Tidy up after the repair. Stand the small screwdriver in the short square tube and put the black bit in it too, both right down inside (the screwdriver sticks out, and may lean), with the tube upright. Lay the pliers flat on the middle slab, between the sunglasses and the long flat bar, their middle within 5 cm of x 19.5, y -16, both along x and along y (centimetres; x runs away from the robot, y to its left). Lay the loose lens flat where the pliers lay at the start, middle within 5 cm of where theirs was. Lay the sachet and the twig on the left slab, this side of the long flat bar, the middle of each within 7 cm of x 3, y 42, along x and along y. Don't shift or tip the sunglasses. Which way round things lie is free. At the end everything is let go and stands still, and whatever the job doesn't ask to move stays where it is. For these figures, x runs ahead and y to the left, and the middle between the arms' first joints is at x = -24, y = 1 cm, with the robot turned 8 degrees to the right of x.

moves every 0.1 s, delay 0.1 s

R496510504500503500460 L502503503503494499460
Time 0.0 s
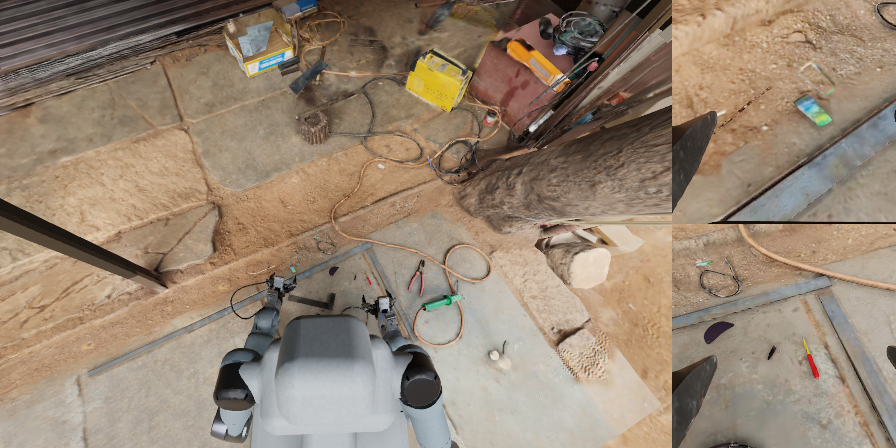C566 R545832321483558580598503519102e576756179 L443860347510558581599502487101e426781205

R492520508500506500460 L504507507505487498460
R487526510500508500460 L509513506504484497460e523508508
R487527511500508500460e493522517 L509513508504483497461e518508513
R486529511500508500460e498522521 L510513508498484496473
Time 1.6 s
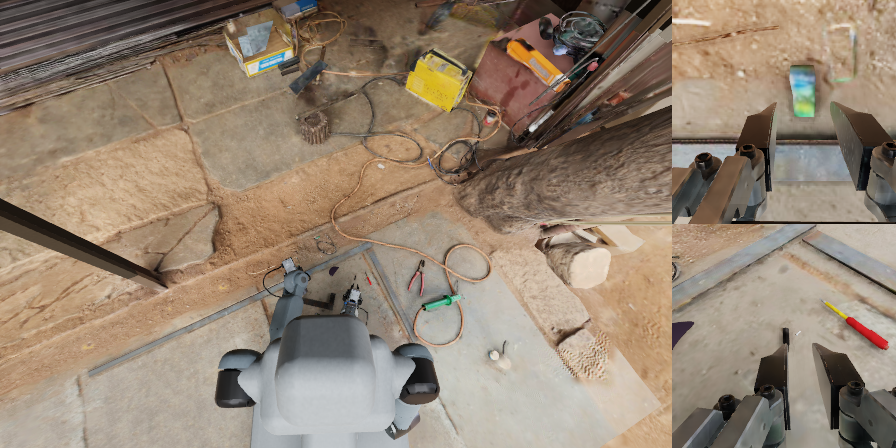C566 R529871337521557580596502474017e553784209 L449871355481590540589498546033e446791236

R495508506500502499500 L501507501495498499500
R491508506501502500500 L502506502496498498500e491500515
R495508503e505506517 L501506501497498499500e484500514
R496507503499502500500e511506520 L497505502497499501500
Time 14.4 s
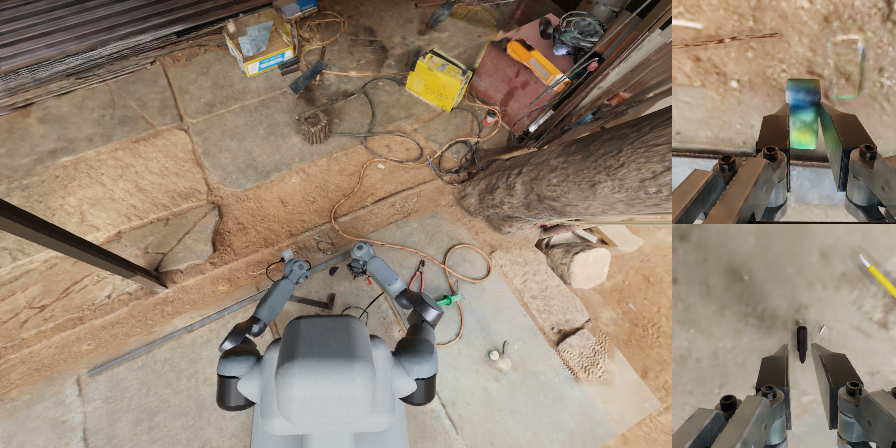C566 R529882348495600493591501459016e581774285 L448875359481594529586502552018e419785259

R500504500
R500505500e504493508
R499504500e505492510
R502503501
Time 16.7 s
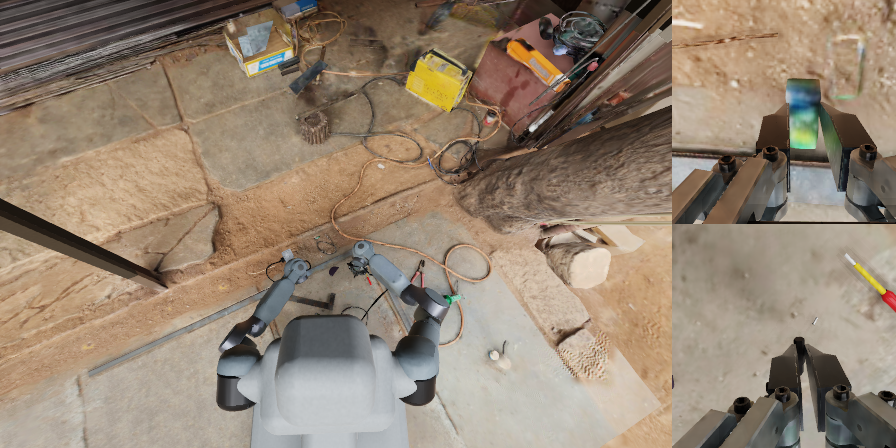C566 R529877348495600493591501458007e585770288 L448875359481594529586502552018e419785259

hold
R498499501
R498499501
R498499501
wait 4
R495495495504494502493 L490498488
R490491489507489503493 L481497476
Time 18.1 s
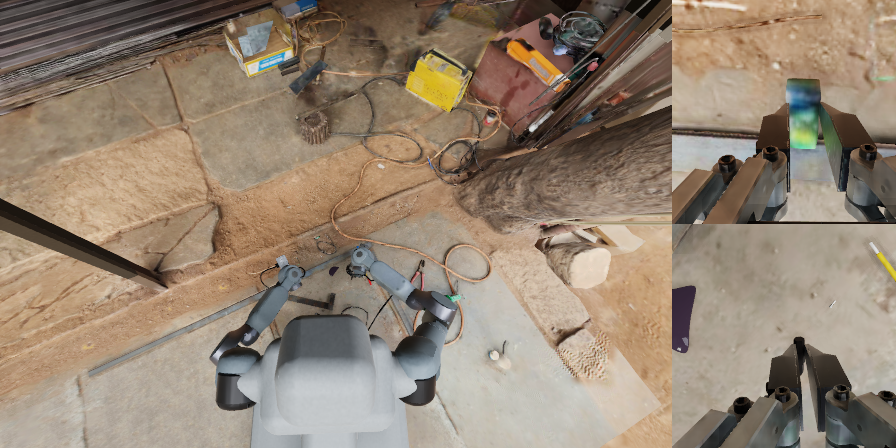C566 R524873344490599504596510475007e593767284 L440874349480594530586502551018e411783250

R491495488506490502493 L484499478e477491484
R489494489508488503493 L482498475
R492497487506490502494 L483501475
R491498485506490502493 L482500476
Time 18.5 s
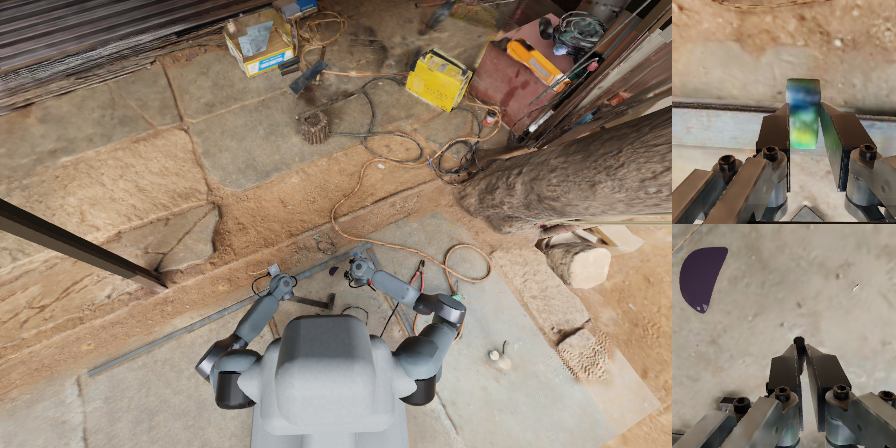C566 R521871341487598511598515489007e599764282 L434874341480594529586502552018e403780243

R489498486508488503493e513491496 L480499474
R492500485506490502493e512491498 L481501477
R492499487506490502493 L483501476
R489497488508488503493 L481500473
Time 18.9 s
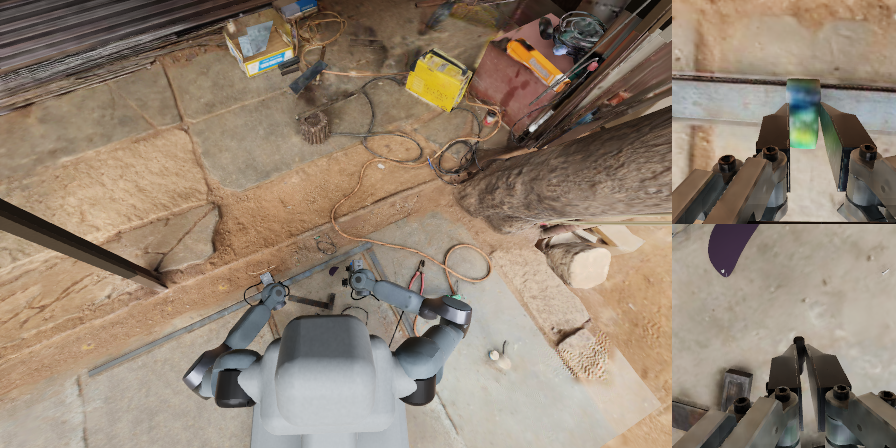C566 R516870336479596520598519508007e604762280 L426873331481594530586501551018e395775234

R492499487506491502493 L481500476
R492500485506491502494 L483500476
R490498486508488503493 L480499474
R493500485505490502493 L481501476
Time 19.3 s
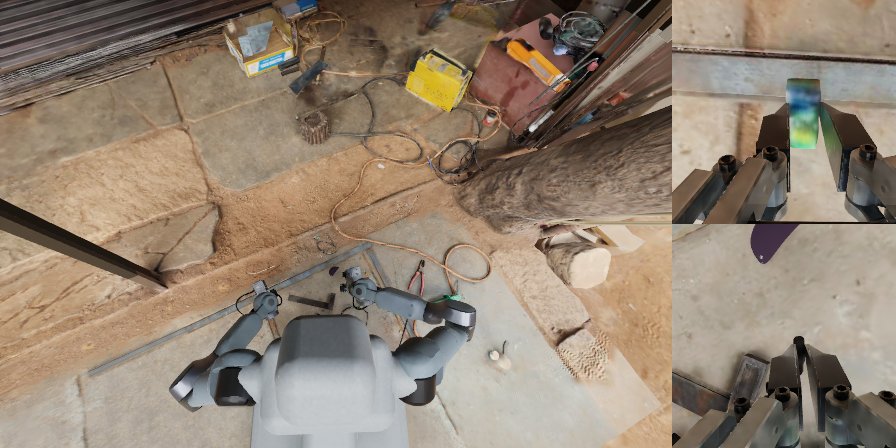C566 R511869331472592527594521525007e607760278 L418873321481594530586501552018e389769226

R492500486506491502493 L482501476
R489498487508489503493 L480500473
R492500485505490502493 L480501475
R492500486506490502493 L482501475
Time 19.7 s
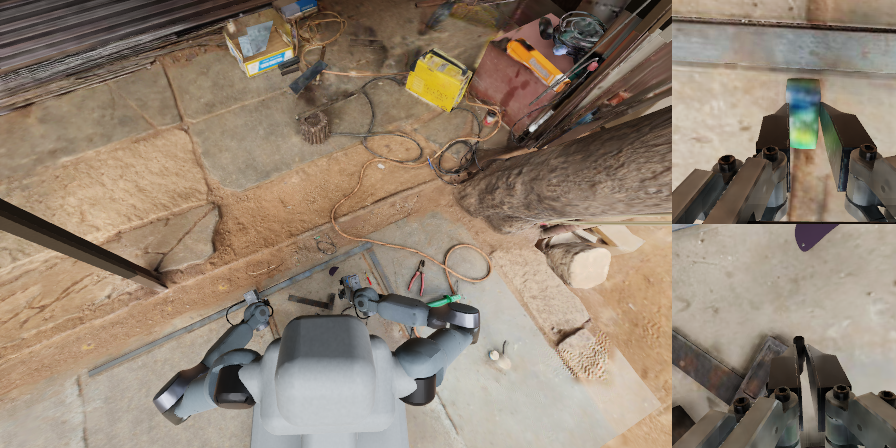C566 R507868326464589530589522540007e609759276 L411874312481594529586502551018e383762220

R490499487508489503493 L480500473
R493501486506491502493 L480501475e491482483
R493500487506490502493 L481501476e492482484
R490498487508488502493 L479500474
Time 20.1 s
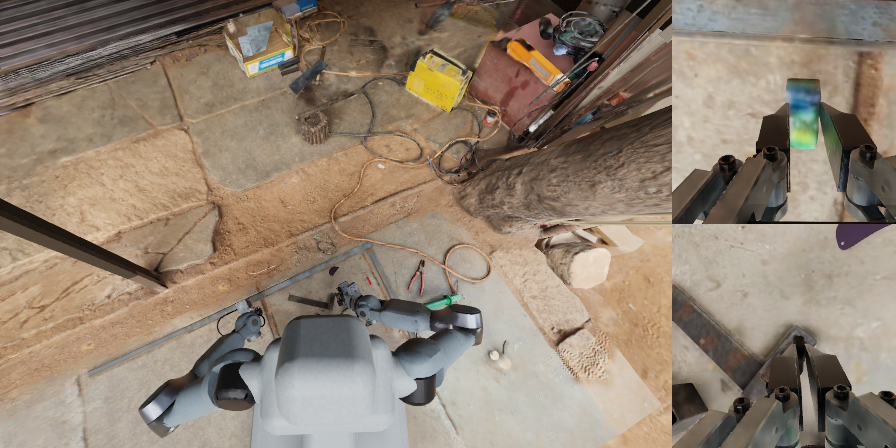C566 R503867322456583533581520556007e611758275 L405874303481594530586501552018e378754214

R494500488506491501493 L480501476
R494500489505492502493 L482502475
R493499490506491502493 L480502473
R493500488506490502493 L475504468
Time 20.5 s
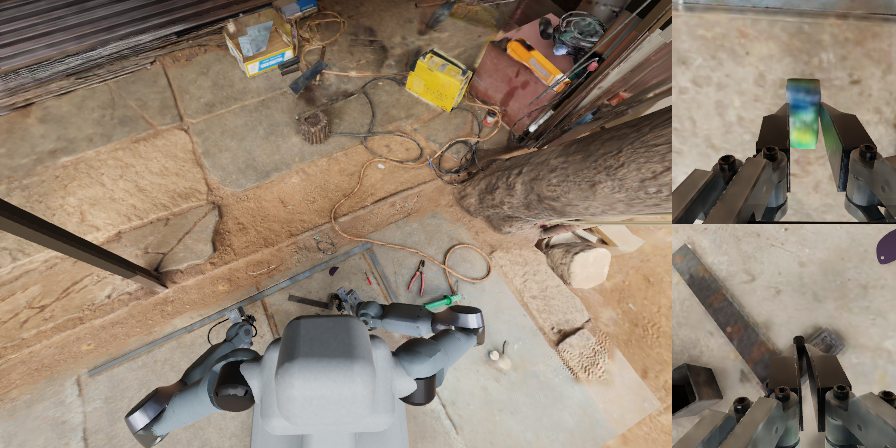C566 R499866317448578534571517568007e612757274 L397874293481593530586501551018e375747210

R497501493504494501493 L483503479
R496501491506492501493 L491513490
R490499488509487503493 L498522499
R489501482509485503493 L498517498499500500514
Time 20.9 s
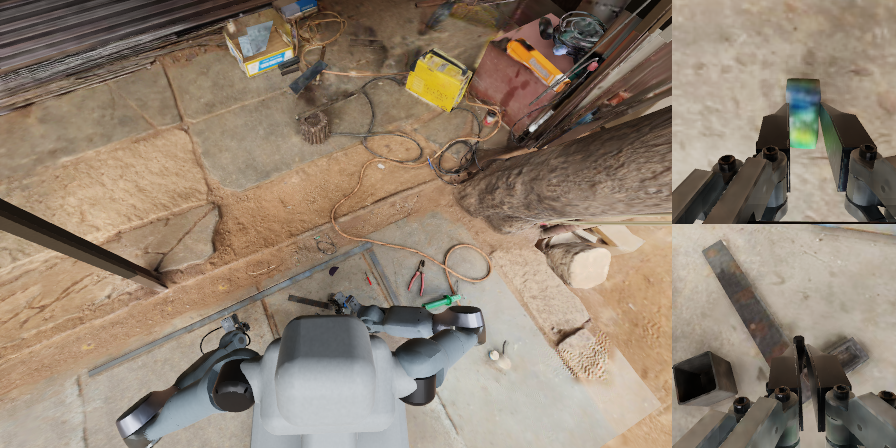C566 R494865312440572533559513579007e612757274 L393879288481594530586501551018e373744209

R491501484510486503493 L498506498499500500513
R495501490506492502493e500502496 L498500501500500500511
R498502494503495500493e500503496 L498493500
R497501496504496500493 L498488500
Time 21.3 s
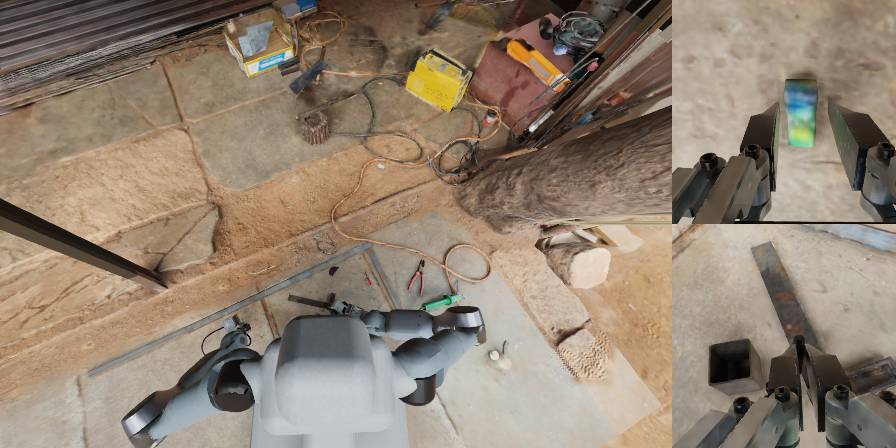C566 R491864307433567531547506588007e612757274 L393880287481594529586501551030e374745208

R498501497504496501493 L499486500e497491496
R498501496502496501493 L500489500e498493495
R500502497502497500493 L499491499
R499501499503497500493 L499492499
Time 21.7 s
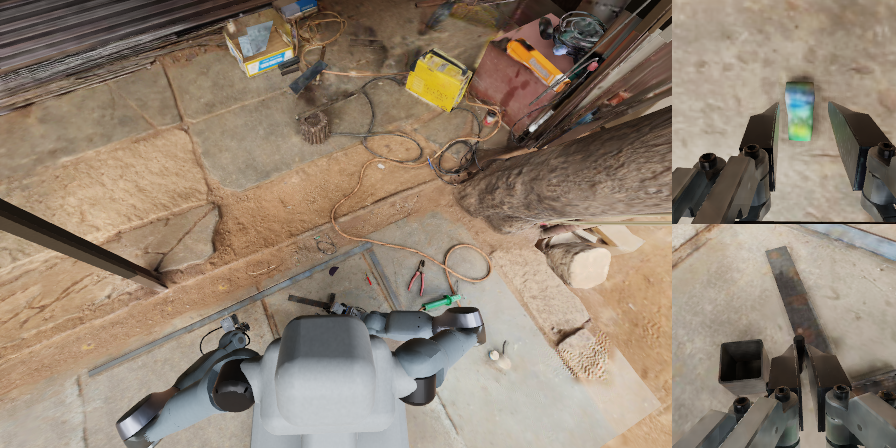C566 R489864306430565530542504591007e612757274 L393875288481594529586501551030e373742208

R499501498502497500493 L499492499
R499501498502498500493 L499492500
R499501498502498500493 L498493500
L498496500
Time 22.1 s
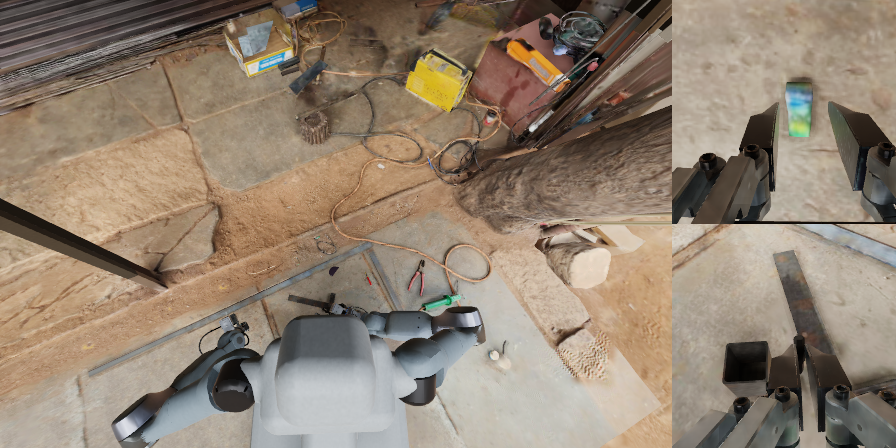C566 R488864305429564529539502592007e611757274 L393872287481594529586501551030e372740208

R501502500 L499499499
hold
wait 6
R491500493
R482500486
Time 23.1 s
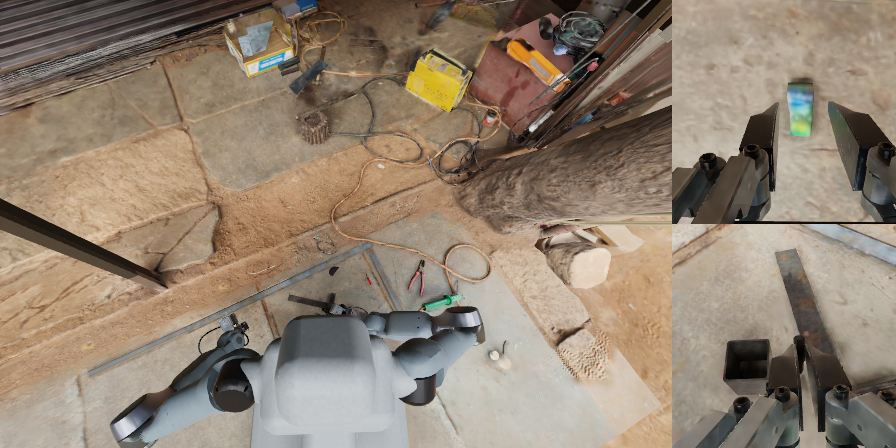C566 R488865305429564529538501592007e611758274 L393872287481594529586501551030e372740208

R475506478
R476512477
R490523484
R504530492
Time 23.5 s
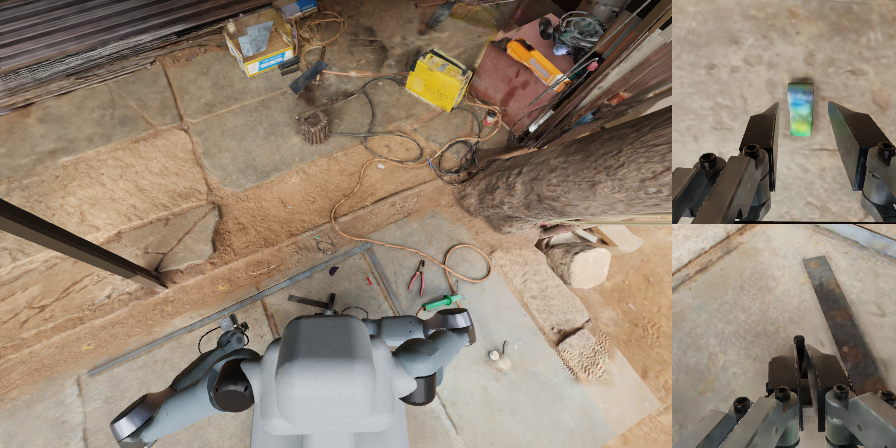C566 R478868297428563529538501592007e605764274 L393872287481594529586501551030e372740208

R509522498e496507492
R505510498500500499514e499504493
R501501500500501500507
hold
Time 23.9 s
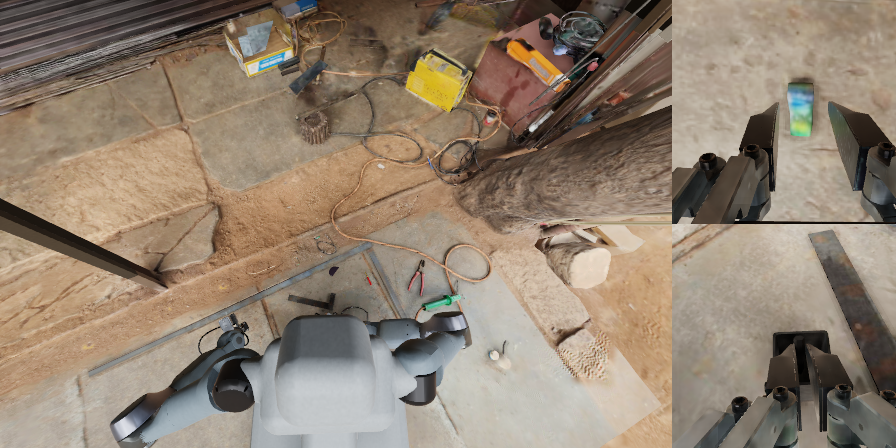C566 R481874296428564529538501592014e603766272 L393872287481594529586501551030e372740208

hold
hold
hold
R502488499
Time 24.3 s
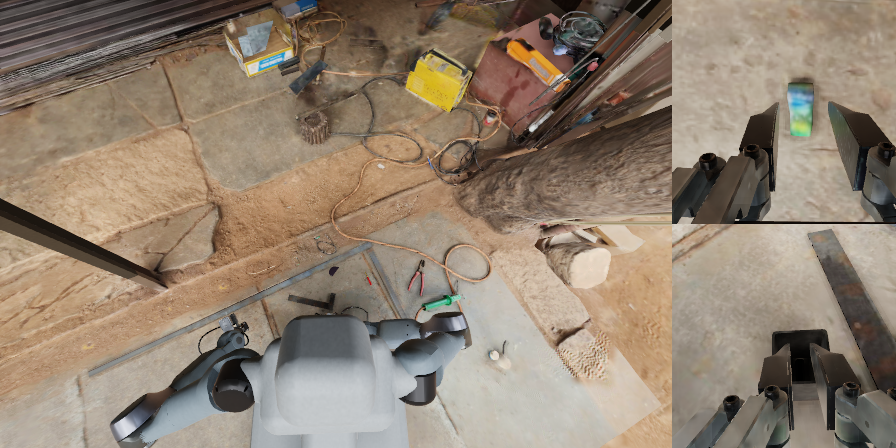C566 R481874297429564529538501592014e604766272 L393872287481594529586501551030e372740208

R505476498
R503468499
R500467500
R498479500
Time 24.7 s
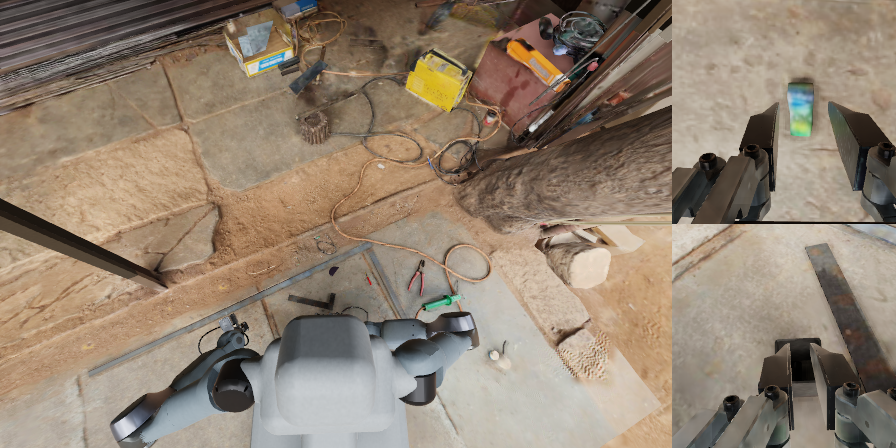C566 R483865296429564529539501592014e608762271 L393872287481594529586501551030e372740208

R498491501
hold
hold
hold
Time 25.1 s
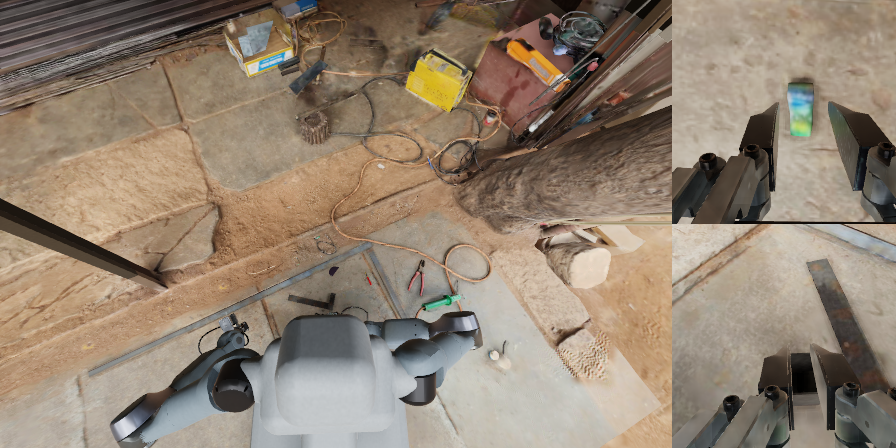C566 R482862296429564529538501592014e611759272 L393872287481594529586501551030e371740208

R515501507501495498540 L503500508499505500500
R528502512502491495540 L506500515498510501500
R529503515503492494540 L504499518499509501500
R526502511503491494522 L505500517498509500500
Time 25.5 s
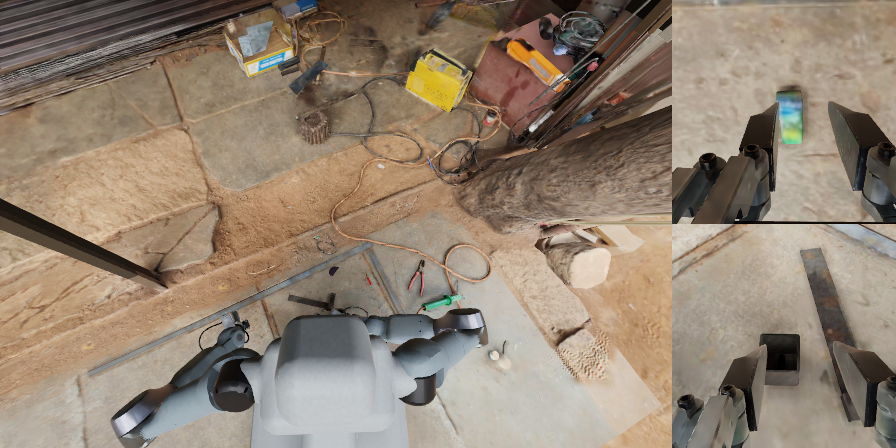C566 R489862299429566525531498595049e613755273 L394872291483594529590503544030e371741211

R530503511503489494510 L506501518498511501500
R534503515503490494500 L506500520498511501500
R534504516503490493500e511483500 L508500518498511501500
R534504514503490493500e510484499 L506500520498511501500
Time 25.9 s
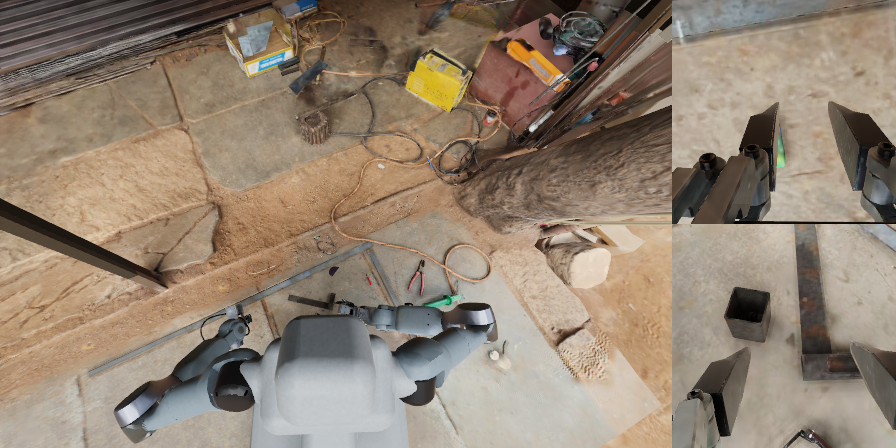C566 R502863303432572516514492599064e618747276 L397872298487595528596505528030e370743216

R534503517503490493500 L507500519498511501500
R535503517503490493500 L505500521498511501500
R535504517503490494500 L507500520497512501500
R535505514503490494500 L506500520498511501500
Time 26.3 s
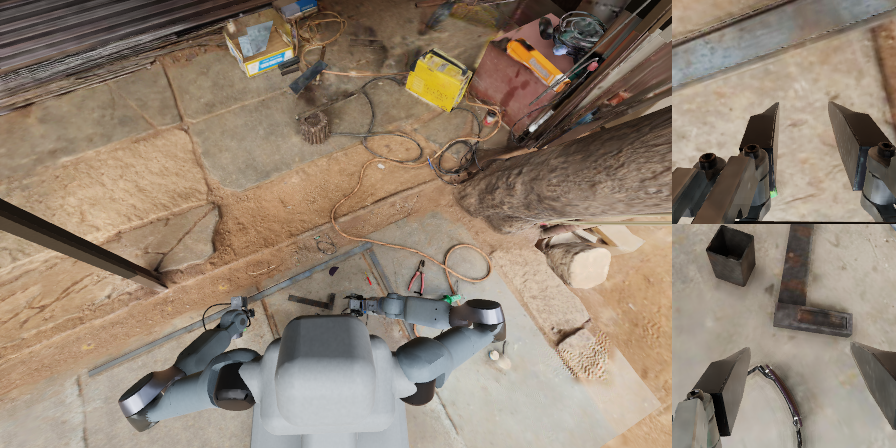C566 R516864310437577509498487599064e621741277 L400872305490596525599507511030e370745223

R535504515503490493500 L507500521498511501500e495500526
R536504515503489493500 L508501520497512501500e494499530
R534504516503490493500 L506500520498512501500
R536505515503490493500e503494499 L506501519498511501500
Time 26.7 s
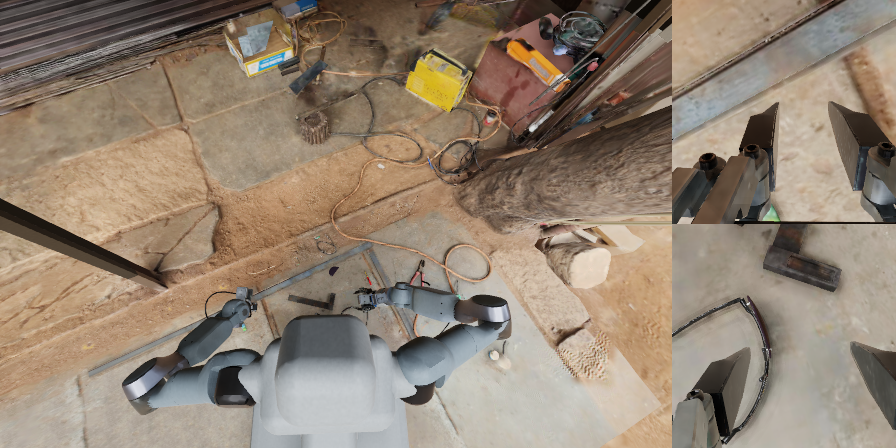C566 R529865316444583504482484597064e623736278 L403872313493597524600508494030e369746232

R535504514503489493500e503495498 L506501518497511501500
R536504517503490493500 L508500520498511500500e498498529
R535503517503490493500 L507500521498511501500e497495532
R537503517503490493500 L504500520497512502500
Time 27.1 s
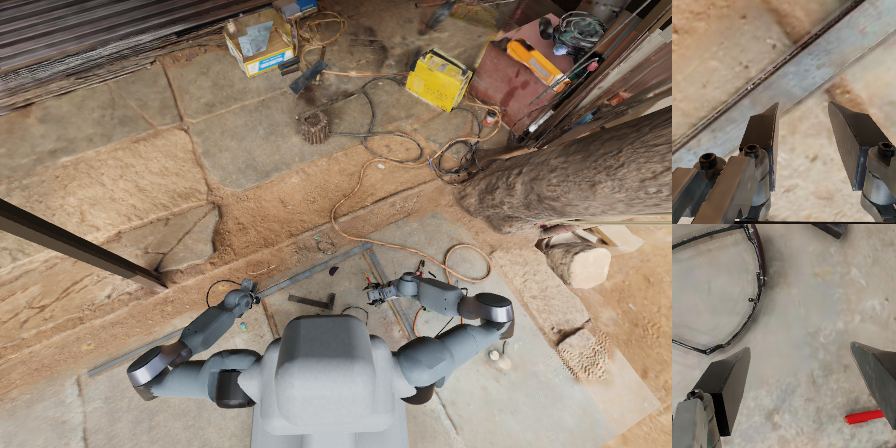C566 R541866320450587499467482593064e624734279 L406872319496598521598508480030e369747240

R536504514502490493500 L506500520498511501500
R536504514502490493500 L505500520498511501500
R535504515503490493500 L504501519497512502500e500484543
R534504515503490493500 L503500520497512502500
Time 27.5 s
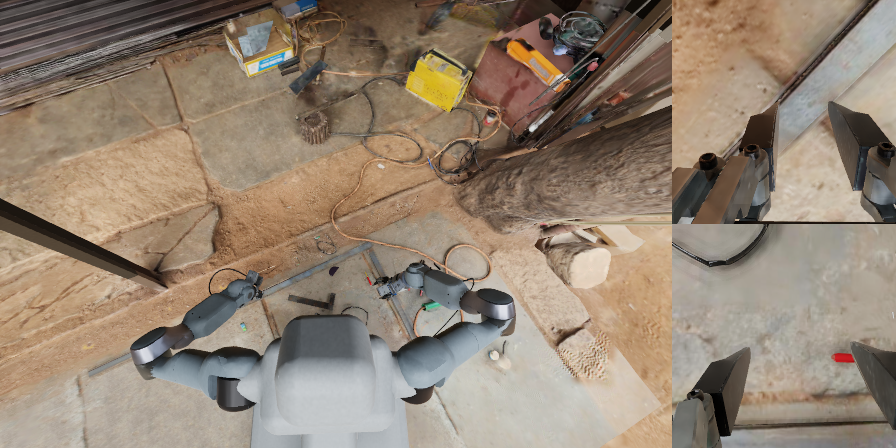C566 R557868327460592496450482585064e624731281 L410872327499599517592508462030e368743256

R534504514502490493500e499501501 L504500520498512502500
R536504514503490493500e499502501 L505500520498512502500
R535504515503490493500 L505500519497512501500
R535503514502490493500 L504500521498512502500
